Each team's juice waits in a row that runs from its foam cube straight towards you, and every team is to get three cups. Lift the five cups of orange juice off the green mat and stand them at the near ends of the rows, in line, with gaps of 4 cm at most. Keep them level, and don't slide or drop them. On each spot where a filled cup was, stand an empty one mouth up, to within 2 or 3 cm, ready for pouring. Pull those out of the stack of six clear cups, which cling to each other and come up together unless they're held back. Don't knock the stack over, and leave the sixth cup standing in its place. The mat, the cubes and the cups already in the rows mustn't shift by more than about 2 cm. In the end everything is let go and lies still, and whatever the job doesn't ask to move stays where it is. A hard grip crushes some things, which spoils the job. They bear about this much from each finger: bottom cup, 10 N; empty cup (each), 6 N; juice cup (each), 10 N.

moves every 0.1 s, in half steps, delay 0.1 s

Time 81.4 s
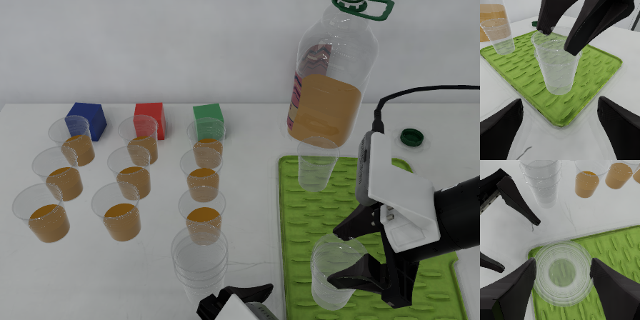C546 R527603313439577518525498597058 L515615300567537564569500428079

R498500496 L529498518505494497500
L521492512505498497500
L518490504
L516490500504504498500
L512488497504504498500
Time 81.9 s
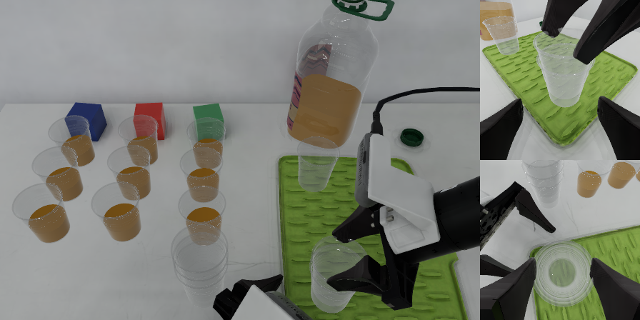C546 R527603312439577517524499597058 L518617304563536569574499432079

L512488497504504498500
L512488497504504498500
L512488497504504498500
L511490496504504498500
L508492496
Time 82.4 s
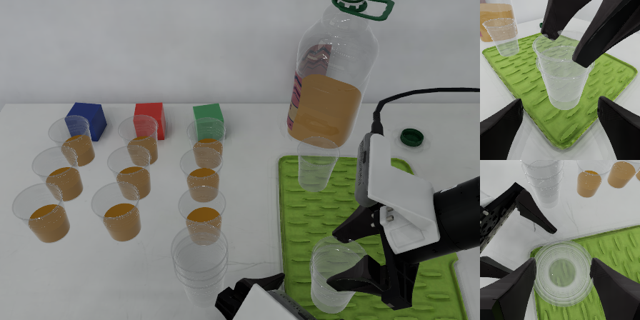C546 R527603312439577517525499597058 L519617305564535569574499432079

L505494497
L504494498
L503494500
hold
hold
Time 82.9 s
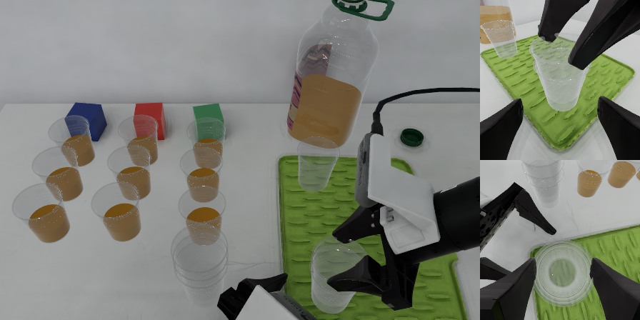C546 R527603312439577516525499597058 L519616304564534569573500432079

hold
hold
L508502509500500500493
L516506518500500500493
L529514531
L536524541
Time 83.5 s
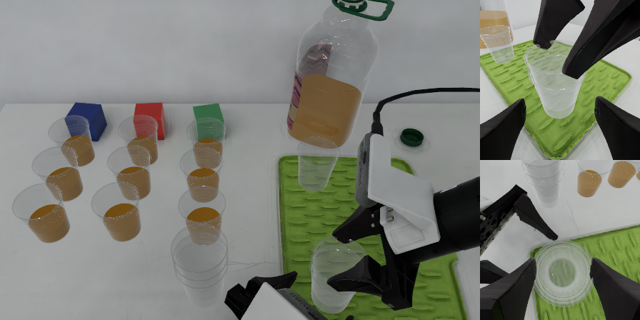C546 R527603312439577516525499597058 L522615305566532568572499431073

L530528539498500506500
L524526531497500508500
L514520521495500506500
L508516516496500505500
L503512510
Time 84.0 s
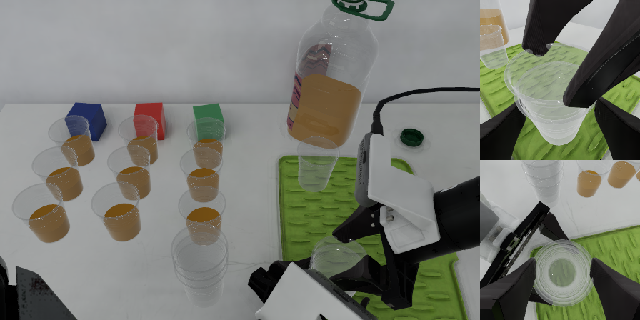C546 R527603312439577517525499597058 L529618312565533568572500431073

L498510506
L496508505
L495508503
L496508502
L496508502
L496506502
L498504503
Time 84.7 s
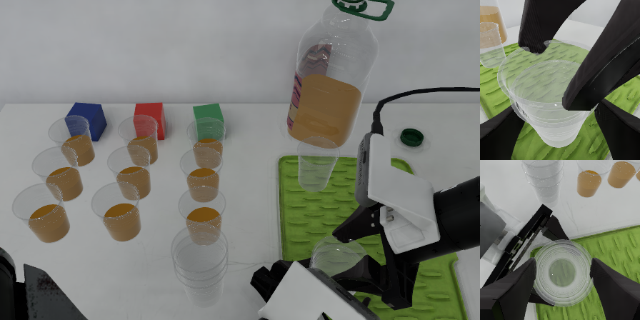C546 R527603312439577517525499597058 L529619312565534568572500431073

hold
hold
hold
hold
L500498500500500500478
L500500500500500500478
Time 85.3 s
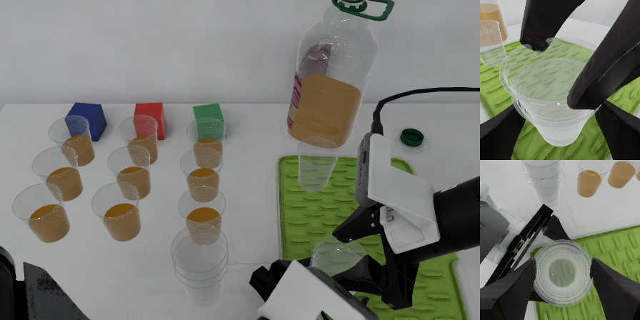C546 R527603312439577517525499597058 L529620313565535568572500431067

L500500500500500500489
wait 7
R502492501
R502484501
R500458503502502501500
R499434507
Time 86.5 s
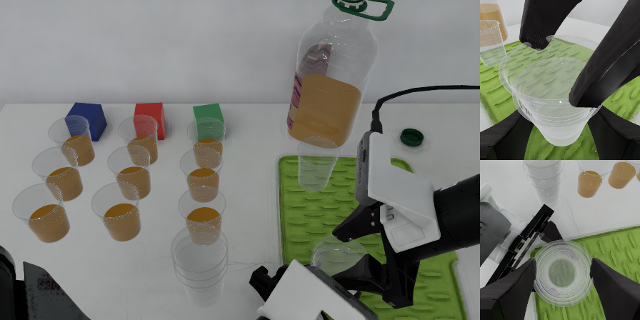C546 R527602312439578516524499597058 L529620313565535568572500431053

R501418506
R503414502504502501500
R504428498
R505442497
R504460498
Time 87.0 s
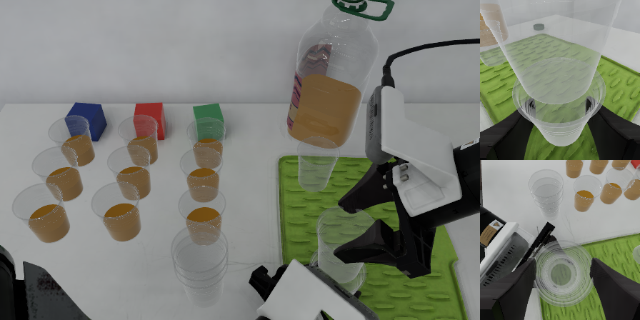C546 R526588313438577516523499597058 L529620313565535568572500431053

R504472498502502501500
R504482501
R502486504
R502488507503504502500
R502488507504504501500
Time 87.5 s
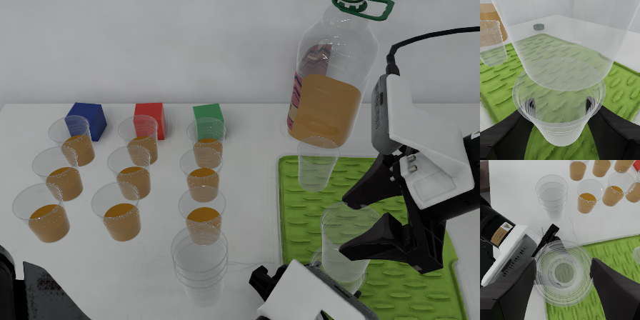C546 R527585311439578514522500598058 L529620313565535568572500431053

R502490507504504501500
R501490508504506501500
R501492508503504502500
R502494507
R501496506
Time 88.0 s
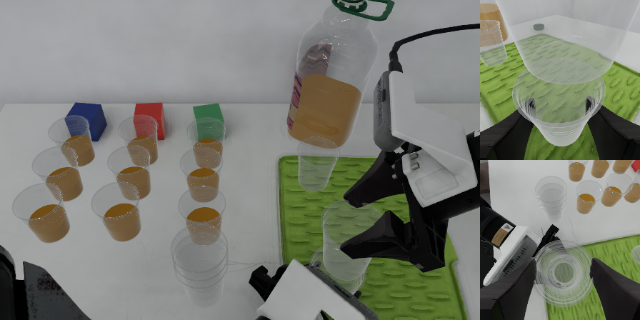C546 R527584311439578515523500597058 L529620313565535568572500431053

R499498504
R498498503
hold
hold
hold
hold
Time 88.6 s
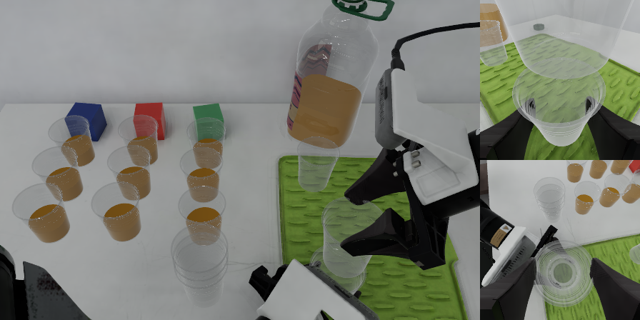C546 R527584312438577516523499597058 L529620313565535568572500431053

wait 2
R500488503500502500500 L498498499500500500530
R502476504503504500500 L498498499500500500530
R511474524501516498500 L489496488500500500516
R520480539498528499500 L481494479
R541490571500548497500 L454486451
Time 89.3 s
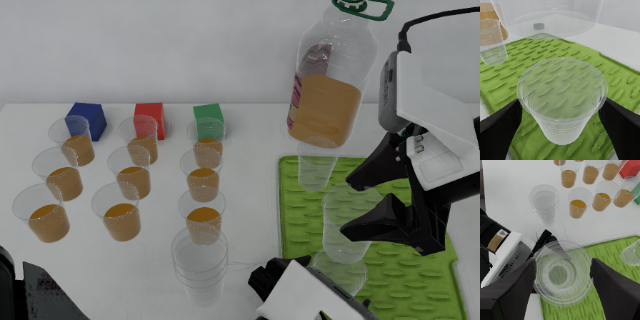C546 R527580314438576520528497596058 L528620312564536568572501431082

R557496599502562497500 L433476427
R576510624504574498500 L399478412496504499500
R587522638507578498500 L374484411489508501500
R599538642507578498500 L363496425485514503500
R605546642510576497500 L366504437483518505500
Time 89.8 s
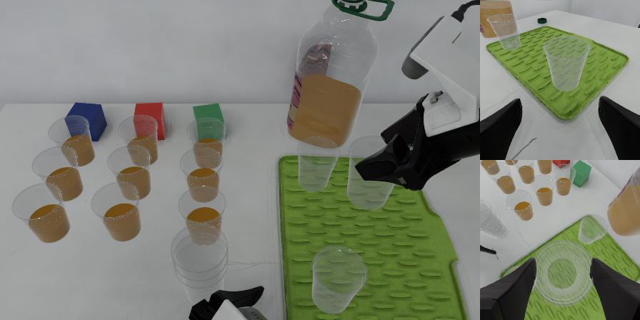C546 R539580335453576545566496575058 L509616298566538565570500429082

R599554627511568496500 L382510462486518504500
R591554613514560496500 L398514478488516506500
R568552585514544496500 L418516497492514507500
R553546562512532494500 L432516505494512508500
R533536536509518495500 L444516519497512508500
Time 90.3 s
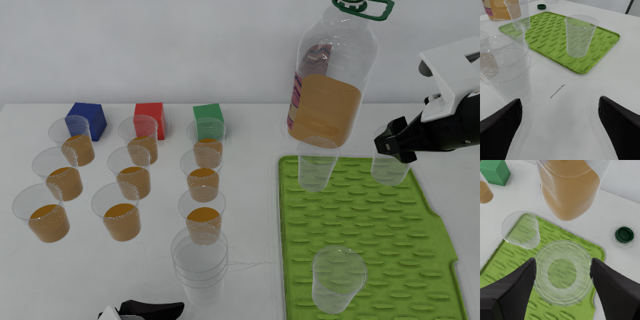C546 R554595356475576560591497541058 L486615294571544555563497422082

R519532518508508493500 L449518526497512508500
R514518508508504493500 L457520535496516505500
R511506506508502493500 L465520544496516505500
R509494507509500495500 L474520543496518502500
R510490510511498493500 L479518539496518502500
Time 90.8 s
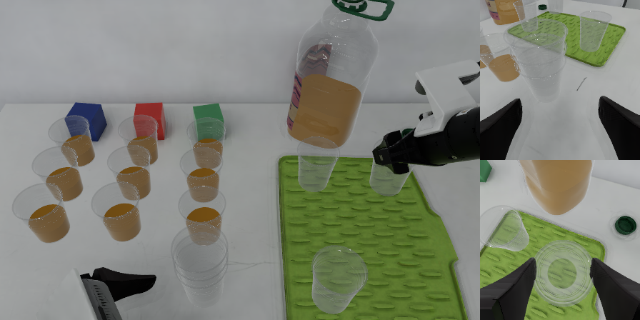C546 R556602358478577560594499535058 L476615302575544550555501416082

R511488509509498492500 L483518528494514501500
R514490508509500492500 L489516520493512499500
R514488508507500491500 L494516511491508498500
R514488508507500491500 L495516506491504498500
R512490507506500492500 L496516502491500498500
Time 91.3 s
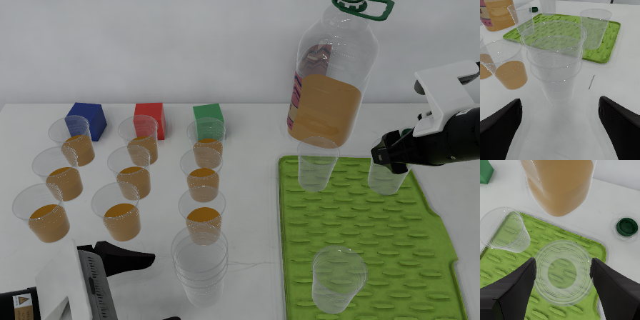C546 R556602358478576561593499536058 L474615308580544541544504410082

R508490506507500495500 L496516502491498498500
R500514500500500500500 L497516500490496497500
R493538492492500504500 L499516502490494497500
R493542492492500504500 L499516502490494497500
R495538493493500505500 L498514503492494497500
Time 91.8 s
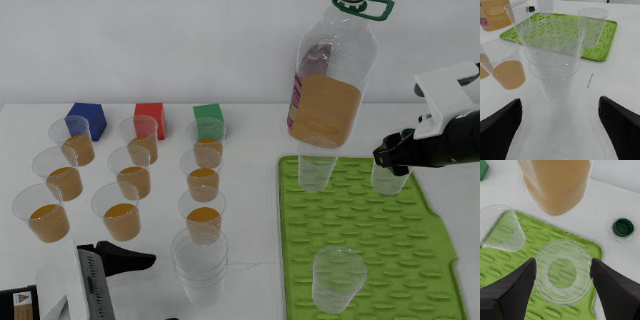C546 R556604358479576562593497536058 L474615308581544539542503410082

R497522498 L498508503496496499500
R497510498 L499504502
R497506498
R497508498
R498508496
